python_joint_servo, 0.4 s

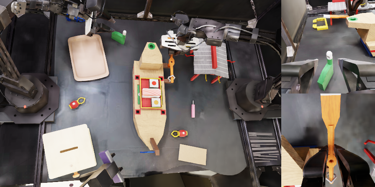R joints -24 13 8 -6 66 71, 177 -93 107, 12 0 -99, -2 -100 0, 10. L joints 68 9 38 93 -60 -43, 285 159 123, -3 -92 -40, -100 6 -8, 34. Camera -255 197 861, 31 -18 -93, -4 -98 18
right.servo_j([-0.418, 0.228, 0.140, -0.104, 1.153, 1.236])
right.gripper.move(0.010)
left.servo_j([1.183, 0.158, 0.664, 1.626, -1.040, -0.749])
left.gripper.move(0.034)

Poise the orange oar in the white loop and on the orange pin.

right.servo_j([-0.419, 0.213, 0.143, -0.108, 1.147, 1.236])
right.gripper.move(0.000)
left.servo_j([1.208, 0.334, 0.355, 2.047, -1.201, -0.944])
left.gripper.move(0.035)
